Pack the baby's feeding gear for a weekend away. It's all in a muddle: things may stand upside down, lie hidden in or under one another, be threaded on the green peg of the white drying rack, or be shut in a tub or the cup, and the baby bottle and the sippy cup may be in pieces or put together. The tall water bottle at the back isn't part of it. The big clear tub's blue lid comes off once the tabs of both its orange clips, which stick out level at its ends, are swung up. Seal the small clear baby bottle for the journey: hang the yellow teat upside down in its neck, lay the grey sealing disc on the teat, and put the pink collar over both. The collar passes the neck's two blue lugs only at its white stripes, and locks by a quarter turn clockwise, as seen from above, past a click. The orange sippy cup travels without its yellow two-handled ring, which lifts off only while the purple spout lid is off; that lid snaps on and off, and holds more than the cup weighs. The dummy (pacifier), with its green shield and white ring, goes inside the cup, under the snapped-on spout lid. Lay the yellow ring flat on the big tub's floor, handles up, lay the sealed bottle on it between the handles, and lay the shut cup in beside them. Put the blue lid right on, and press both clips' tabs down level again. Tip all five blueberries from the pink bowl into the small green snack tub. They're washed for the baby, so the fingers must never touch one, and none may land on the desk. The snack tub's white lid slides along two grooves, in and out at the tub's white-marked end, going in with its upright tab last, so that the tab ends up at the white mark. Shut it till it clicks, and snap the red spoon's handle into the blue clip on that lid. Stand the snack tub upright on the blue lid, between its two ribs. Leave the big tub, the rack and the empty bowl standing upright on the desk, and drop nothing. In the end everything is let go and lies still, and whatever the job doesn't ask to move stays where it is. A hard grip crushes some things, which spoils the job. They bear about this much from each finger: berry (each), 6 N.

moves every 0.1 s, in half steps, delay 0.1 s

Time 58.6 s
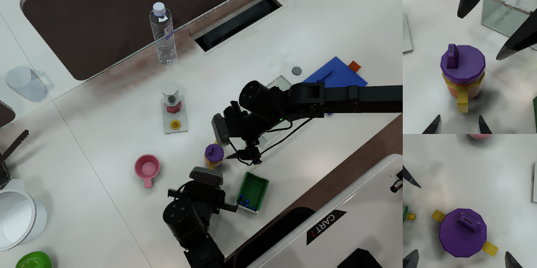C568 R517672310440578483473500596071 L508677292521551584597500475029

R493490493
R495492494
R495492494
R496494495
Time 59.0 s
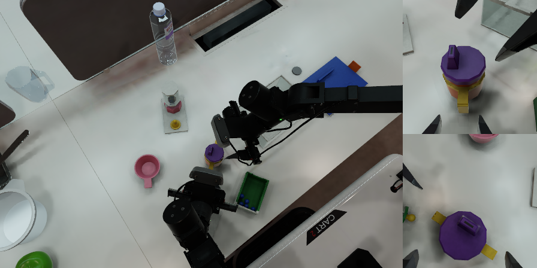C568 R517671310439577482471499596071 L508677292521551584597500475029

R498494496
R498496499
hold
hold
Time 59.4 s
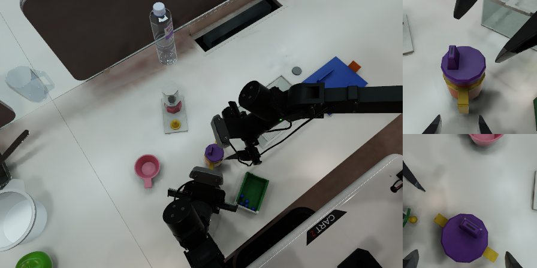C568 R516671309439577482470499596071 L508677292521550584597500475029

R491520496500502500500 L504520515
R482542495 L508540530
R481554496500504497500 L507544532
R486552500499504494500 L503534527502498501500
R487538501 L501526523
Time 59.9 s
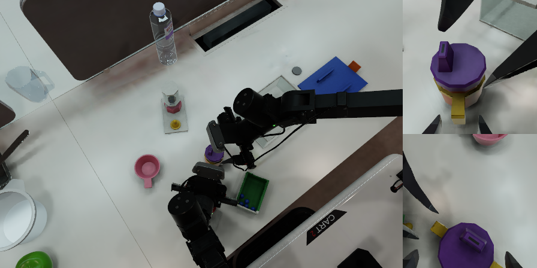C568 R514677308439577481470500595071 L510683297523551583597500474029

R487532501 L501526520
R492520501 L499514512
R497510505 L497504505
R498504506 L497502500
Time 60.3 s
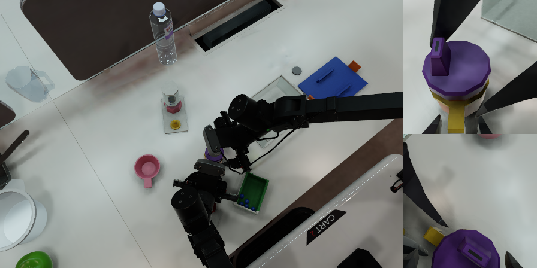C568 R512681307439577481470500595071 L511687300522550584597500474029

R499504504 L497504500
R501506506 L497504500
R501506506 L498504499
R499506504
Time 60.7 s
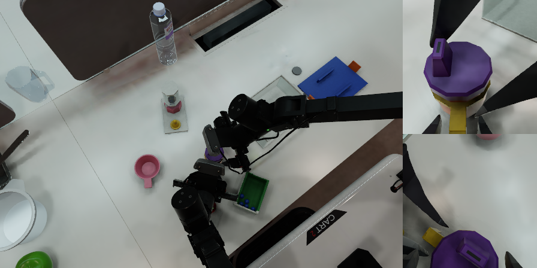C568 R512681308439577481471500596071 L510687300522550584597500475029

R500504503
hold
hold
hold
R502500501500502500467 L500500500500500500471
